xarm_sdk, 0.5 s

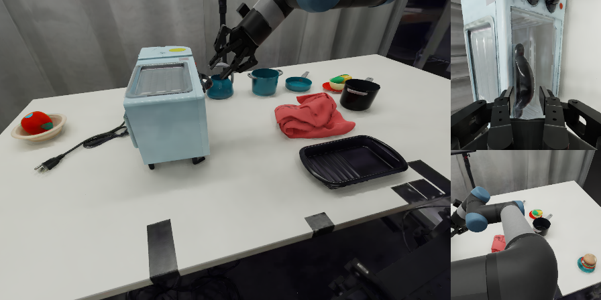R 712 157 213, 15 72 -68, -14 -67 -73, 34. Camera 147 380 416, 72 -29 -63, -40 -92 -4
arm.set_servo_cartesian([712.2, 156.9, 212.7, -133.0, 0.1, -11.8])
arm.set_gripper_position(337)

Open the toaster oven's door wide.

arm.set_servo_cartesian([715.3, 177.8, 188.8, -133.0, 0.2, -12.3])
arm.set_gripper_position(287)
